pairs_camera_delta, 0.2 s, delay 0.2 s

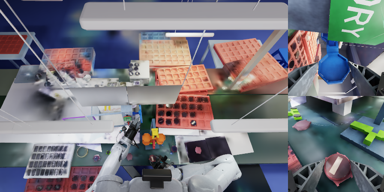R 65 470 1193, -58 -19 79, 70 -61 36, 45. L -24 166 1108, 53 -78 34, -14 -48 -87, 57. Camera 1284, 1 -49 -87

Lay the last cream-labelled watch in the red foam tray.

R: position x=+0 y=+0 z=+0 grip=-45 | L: position x=+12 y=-2 z=+0 rotation rx=+0.0 ry=+0.2 rz=+0.1 grip=-41
